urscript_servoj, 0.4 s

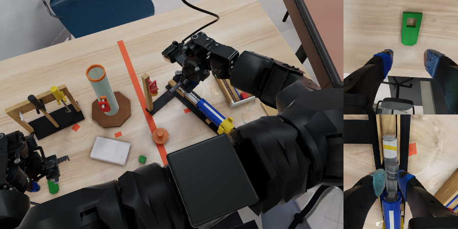R joints 44 21 -59 52 49 -3 -68, 338 -140 47, 7 2 -100, 38 -93 0, 15. L joints -16 -44 27 67 -50 4 80, 214 307 43, -17 2 -99, 2 -100 -3, 38. Camera -46 67 798, 39 -16 -91, -37 -93 0
servoj([0.7758, 0.3699, -1.0288, 0.9080, 0.8568, -0.0491, -1.1790]) # right
rq_move(214) # right
servoj([-0.2826, -0.7746, 0.4703, 1.1747, -0.8736, 0.0734, 1.3957]) # left
rq_move(152) # left

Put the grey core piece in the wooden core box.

servoj([0.7739, 0.5388, -0.9713, 1.1779, 0.9075, -0.1456, -1.3120]) # right
rq_move(255) # right
rq_move(151) # left
